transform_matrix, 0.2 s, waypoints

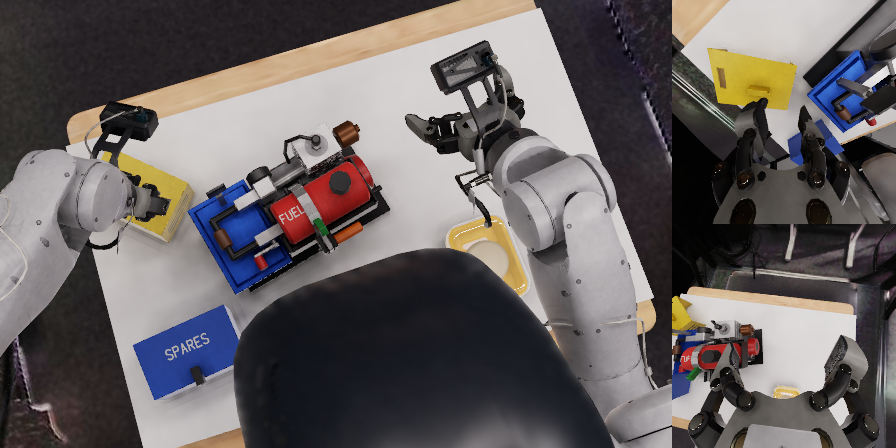R 451 -228 255, 79 16 -60, 17 -98 -4, 121. L 466 193 133, 13 -18 -97, -51 -86 9, 39. Camera 140 21 1270, 19 -6 -98, -29 -96 0
right matrix: 0.594 0.171 0.786 0.451 0.074 -0.985 0.158 -0.228 0.801 -0.036 -0.598 0.255; gripper: 0.121
left matrix: 0.852 -0.508 0.130 0.466 -0.483 -0.856 -0.182 0.193 0.204 0.092 -0.975 0.133; gripper: 0.039

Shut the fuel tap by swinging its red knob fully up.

left matrix: 0.899 -0.425 0.106 0.445 -0.395 -0.891 -0.223 0.175 0.189 0.158 -0.969 0.141; gripper: 0.022
